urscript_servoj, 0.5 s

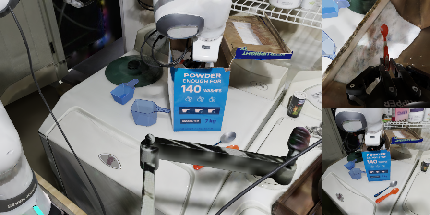R joints -16 3 -10 -120 33 132 58, 582 -196 183, 37 26 -89, 91 -28 30, 16. Camera -146 -599 706, 61 46 -64, 61 -79 0
servoj([-0.2753, 0.0509, -0.1762, -2.0872, 0.5777, 2.3042, 1.0097])
rq_move(205)

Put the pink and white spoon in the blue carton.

servoj([-0.2687, 0.0752, -0.1693, -2.1357, 0.6457, 2.3952, 0.9371])
rq_move(255)
